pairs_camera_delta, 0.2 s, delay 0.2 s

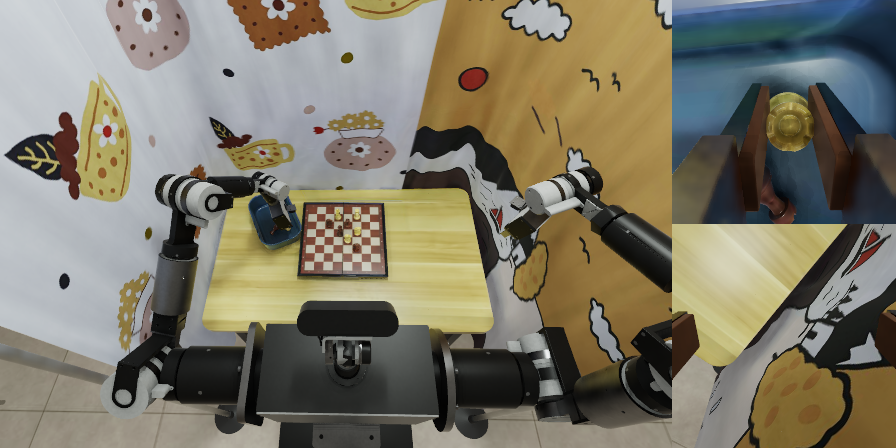R 475 0 946, 4 26 96, 75 -64 15, 74. L -181 -4 1384, 22 46 86, 32 80 -51, 16. Camera 1222, -2 -53 -85

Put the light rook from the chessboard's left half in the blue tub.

L: position x=+0 y=+7 z=+11 grip=+11
